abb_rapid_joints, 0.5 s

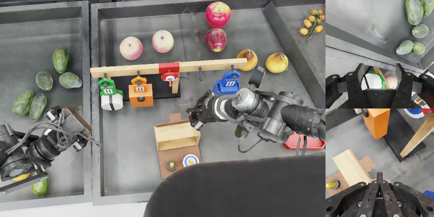R joints 64 -7 -18 55 78 -16 -10, 404 -43 145, 23 44 -86, 88 -47 0, 0. L joints -70 36 42 -89 100 -5 29, 376 310 153, 54 -2 -84, 67 61 41, 65. Camera 101 48 1053, 33 0 -94, -1 -100 0
T_ROB_R: MoveAbsJ [63.7,-7.1,-17.8,55.1,77.6,-15.9,-10.2], vmax, fine, tool0;
T_ROB_R: g_MoveTo 0.0;
T_ROB_L: MoveAbsJ [-69.6,35.7,41.8,-88.8,99.8,-4.8,29.1], vmax, fine, tool0;
T_ROB_L: g_MoveTo 65.1;

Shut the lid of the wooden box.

T_ROB_R: MoveAbsJ [60.7,-4.1,-16.7,48.5,73.3,-14.2,-14.1], vmax, fine, tool0;
T_ROB_L: MoveAbsJ [-72.7,33.4,47.9,-89.8,109.0,-18.1,25.9], vmax, fine, tool0;
T_ROB_L: g_MoveTo 66.0;
